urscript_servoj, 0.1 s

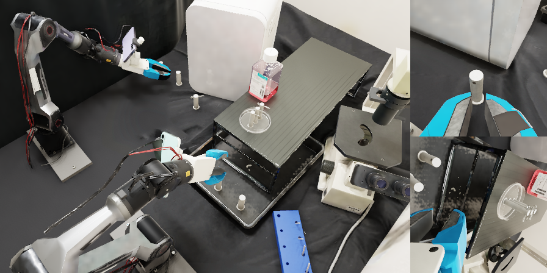R joints 1 37 -31 6 40 26, 270 -254 164, 76 7 -64, 61 25 75, 28. L joints 28 107 -49 87 -50 93, 480 237 63, 71 -51 -49, -59 -81 0, 13. Camera -108 -562 904, 44 44 -79, 71 -71 0
servoj([0.0168, 0.6458, -0.5366, 0.1117, 0.7011, 0.4557]) # right
rq_move(205) # right
servoj([0.4973, 1.8691, -0.8495, 1.5203, -0.8765, 1.6241]) # left
rq_move(231) # left

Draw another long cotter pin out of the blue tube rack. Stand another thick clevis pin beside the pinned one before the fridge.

servoj([-0.1063, 0.5870, -0.4943, 0.1247, 0.7188, 0.3163]) # right
rq_move(203) # right
rq_move(230) # left
